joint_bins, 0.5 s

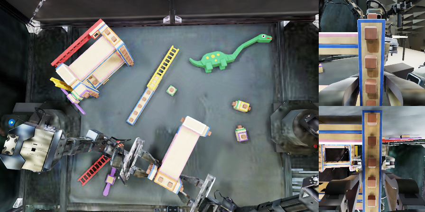R joints 46 29 21 85 -72 -41, -186 -15 107, 45 87 -20, -89 46 -1, 31. L joints -16 26 57 8 -89 -1, -150 57 110, -41 -91 9, -91 42 0, 25. Camera -6 5 862, 10 6 -99, 0 -100 -6

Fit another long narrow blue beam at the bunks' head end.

127 127 127 130 128 125 0 125 129 128 122 124 135 0
